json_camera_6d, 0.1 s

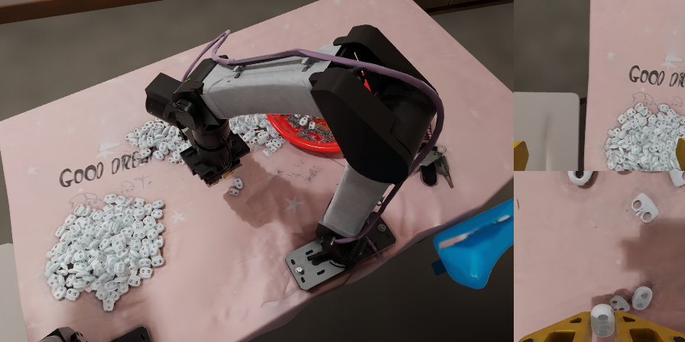R -70 8 732, 0 48 88, 81 -51 28, 12. L -422 -25 460, -21 2 98, 90 -39 20, 94. Camera 699, 0 -47 -88
{"right": {"position": [-0.070, 0.008, 0.732], "rotation": [-0.588, -0.712, 0.384, 0.809, -0.515, 0.283], "gripper": 0.012}, "left": {"position": [-0.422, -0.025, 0.460], "rotation": [-0.387, -0.920, -0.066, 0.897, -0.392, 0.204], "gripper": 0.094}}

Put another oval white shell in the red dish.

{"right": {"position": [-0.016, -0.034, 0.736], "rotation": [-0.575, -0.715, 0.398, 0.818, -0.507, 0.272], "gripper": 0.000}, "left": {"position": [-0.421, -0.025, 0.460], "rotation": [-0.387, -0.920, -0.066, 0.897, -0.393, 0.204], "gripper": 0.094}}
